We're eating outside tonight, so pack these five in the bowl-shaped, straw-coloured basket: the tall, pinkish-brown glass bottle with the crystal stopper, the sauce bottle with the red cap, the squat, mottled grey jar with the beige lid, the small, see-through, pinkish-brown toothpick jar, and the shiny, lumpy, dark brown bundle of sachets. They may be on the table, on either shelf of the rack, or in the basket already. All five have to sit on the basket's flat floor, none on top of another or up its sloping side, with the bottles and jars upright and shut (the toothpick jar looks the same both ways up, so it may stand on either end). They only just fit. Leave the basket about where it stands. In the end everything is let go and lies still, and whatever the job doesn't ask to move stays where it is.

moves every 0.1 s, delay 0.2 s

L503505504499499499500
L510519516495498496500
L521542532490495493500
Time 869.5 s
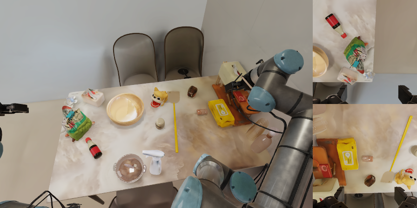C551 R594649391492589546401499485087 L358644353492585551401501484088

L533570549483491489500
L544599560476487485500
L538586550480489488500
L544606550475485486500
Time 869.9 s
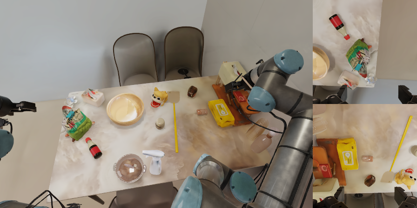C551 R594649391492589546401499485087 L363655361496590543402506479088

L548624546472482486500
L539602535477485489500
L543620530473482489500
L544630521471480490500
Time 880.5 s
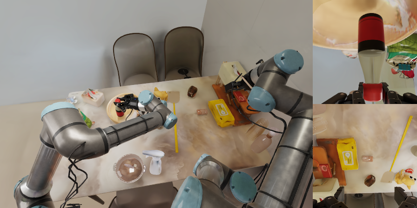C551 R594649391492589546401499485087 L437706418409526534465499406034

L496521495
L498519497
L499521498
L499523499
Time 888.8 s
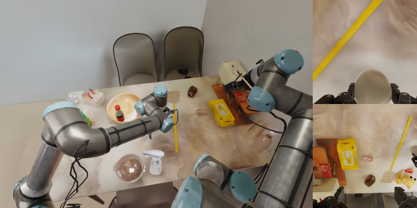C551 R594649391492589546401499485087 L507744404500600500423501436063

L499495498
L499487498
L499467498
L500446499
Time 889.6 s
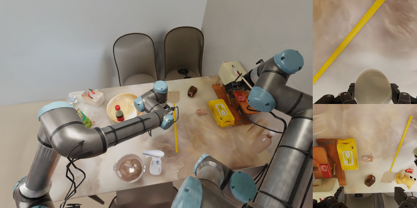C551 R594649391492589546401499485087 L507732404500600500423500436063

L500431499
L500452499
L500471499
L500484499
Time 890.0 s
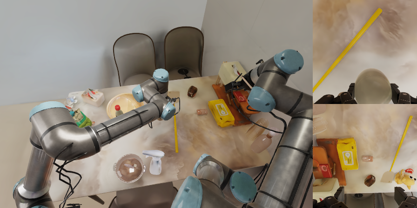C551 R594649391492589546401499485087 L507714404500600500423500436063

L500492499
hold
L500502500
L501505500
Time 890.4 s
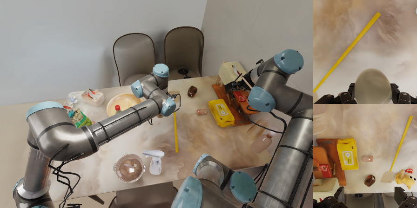C551 R594649391492589546401499485087 L507709404500600500423500436063

L500506500
L500506500
L500505500
L500504500
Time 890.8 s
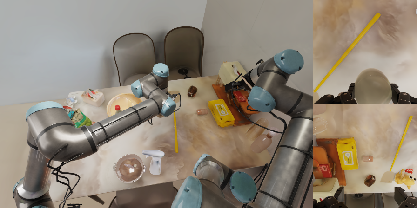C551 R594649391492589546401499485087 L507709404501600500423501437063

L500502500
hold
hold
hold
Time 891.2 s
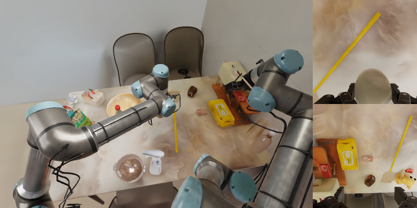C551 R594649391492589546401499485087 L507710404500600500423500437063

hold
hold
hold
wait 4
L485501507500497500490
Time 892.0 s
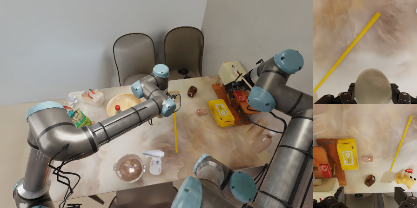C551 R594649391492589546401499485087 L507710404500600500423500437063

L446505520500492500490
L396511534500485500490
L402510531500486500490
L371514532500482500490
L401511522500486500490
L387513518500484500490
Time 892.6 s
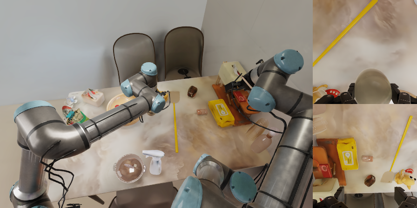C551 R594649391492589546401499485087 L486712411500600500430500429063

L401511512500486500490
L424508507500489500490
L450505503500493500490
L472503501500496500490
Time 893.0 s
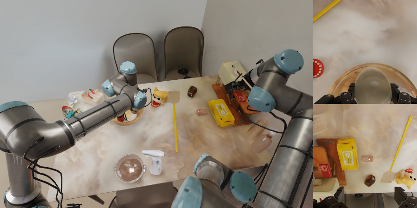C551 R594649391492589546401499485087 L461715415500600500439500420063

L486502500
L493501500
L496500500
hold
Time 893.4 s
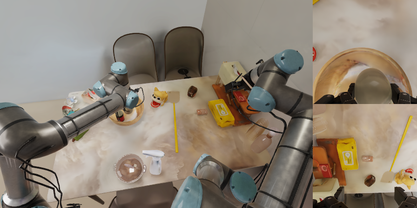C551 R594649391492589546401499485087 L455716415500600500442500418063

hold
hold
hold
hold
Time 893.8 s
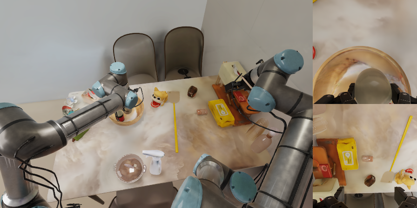C551 R594649391492589546401499485087 L454716415500600500442500418063

L501506500
L501512500
L500515499
L500520499
L499523498
L499522499
L499524499
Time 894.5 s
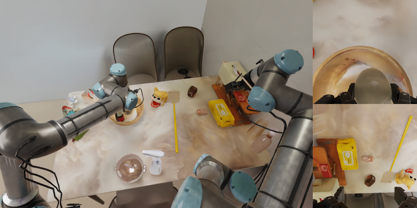C551 R594649391492589546401499485087 L454719415500600500442500418063

L500525499
L500526499
L500524499
L500525500
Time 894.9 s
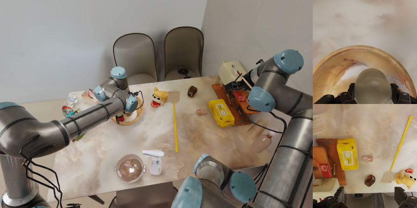C551 R594649391492589546401499485087 L454724415500600500442500418063

L500525500
L500526500
L500524500
L500525499
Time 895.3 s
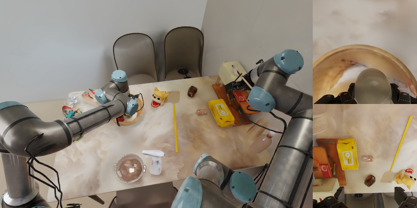C551 R594649391492589546401499485087 L454729415500600500442500418063

L500525499
L500526499
L500525499
L500522500
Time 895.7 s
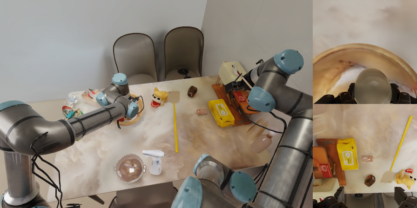C551 R594649391492589546401499485087 L454735415500600500442500418063

L500519500
L500516500
L500513500
L500510499499500500514
